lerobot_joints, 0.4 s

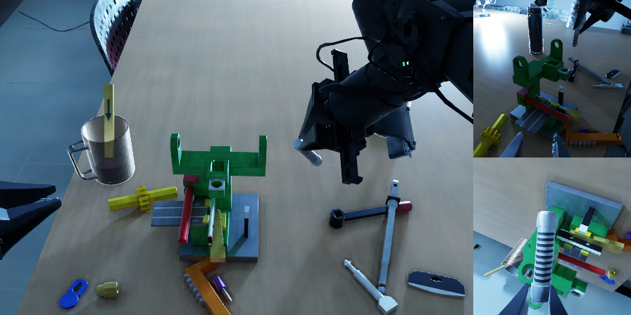R joints 16 110 111 -60 -21 105, 438 -109 202, 33 47 -82, -92 -2 -38, 13. L joints 7 74 34 23 64 19, 327 193 195, 54 -83 -11, -84 -54 -4, 21. Camera -58 -41 600, 75 3 -65, 5 -100 0
{"right_j1.pos": 15.8, "right_j2.pos": 109.8, "right_j3.pos": 110.9, "right_j4.pos": -59.9, "right_j5.pos": -20.7, "right_j6.pos": 105.4, "right_grip.pos": 15, "left_j1.pos": 7.4, "left_j2.pos": 73.7, "left_j3.pos": 34.3, "left_j4.pos": 22.6, "left_j5.pos": 64.2, "left_j6.pos": 19.3, "left_grip.pos": 25}

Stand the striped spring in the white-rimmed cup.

{"right_j1.pos": 17.8, "right_j2.pos": 102.5, "right_j3.pos": 103.5, "right_j4.pos": -52.3, "right_j5.pos": -30.9, "right_j6.pos": 124.7, "right_grip.pos": 0, "left_j1.pos": 7.4, "left_j2.pos": 73.7, "left_j3.pos": 34.3, "left_j4.pos": 22.6, "left_j5.pos": 64.2, "left_j6.pos": 19.3, "left_grip.pos": 24}
